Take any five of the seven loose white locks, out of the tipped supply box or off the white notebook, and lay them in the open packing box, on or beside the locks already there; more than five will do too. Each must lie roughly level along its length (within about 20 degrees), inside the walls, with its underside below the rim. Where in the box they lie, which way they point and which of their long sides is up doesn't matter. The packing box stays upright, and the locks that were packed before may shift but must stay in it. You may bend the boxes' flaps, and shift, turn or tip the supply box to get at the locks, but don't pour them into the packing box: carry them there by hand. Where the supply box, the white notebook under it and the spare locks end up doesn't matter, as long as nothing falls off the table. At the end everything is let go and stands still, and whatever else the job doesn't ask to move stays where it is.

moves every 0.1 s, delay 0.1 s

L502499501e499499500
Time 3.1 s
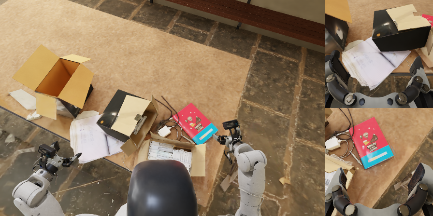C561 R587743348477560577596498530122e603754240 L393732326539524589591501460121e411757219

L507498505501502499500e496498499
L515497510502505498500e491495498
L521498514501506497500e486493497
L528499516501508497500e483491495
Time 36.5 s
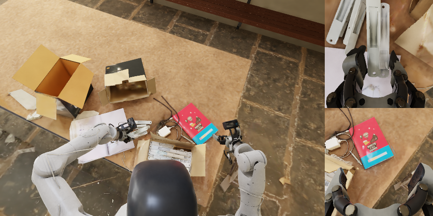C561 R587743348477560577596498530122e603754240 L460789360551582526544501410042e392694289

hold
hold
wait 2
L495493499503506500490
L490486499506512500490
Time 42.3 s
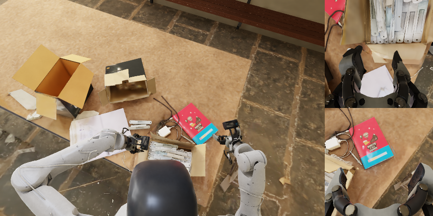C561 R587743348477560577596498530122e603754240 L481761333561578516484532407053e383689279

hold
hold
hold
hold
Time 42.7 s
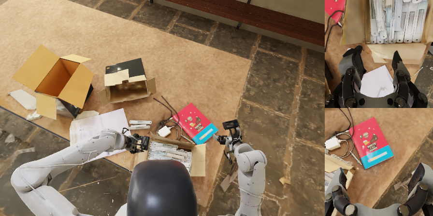C561 R587743348477560577596498530122e603754240 L481761333561578516484532407053e383689279

hold
hold
hold
hold
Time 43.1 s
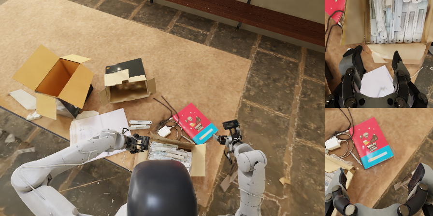C561 R587743348477560577596498530122e603754240 L481761333561578516484532407053e383689279

done
